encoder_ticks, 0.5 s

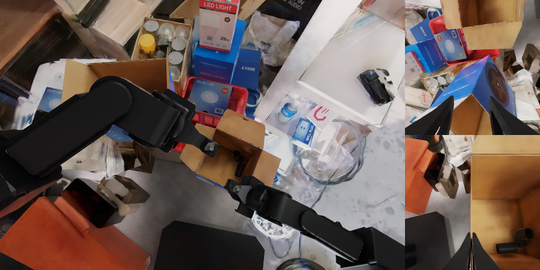R joints -56 31 72 -108 -62 5 54, 389 18 308, 19 66 -72, 96 -26 1, 2. L joints 114 -36 -103 81 76 -66 -66, 499 171 518, 31 -3 -95, -87 38 -30, 41. Camera 349 86 976, 27 5 -96, 17 -99 0
1416,2401,2869,817,1344,2107,2658,2,3347,1642,878,2966,2910,1295,1293,41

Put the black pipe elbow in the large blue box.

1416,2401,2869,817,1344,2107,2658,0,3273,1800,973,2838,2633,1030,1590,42
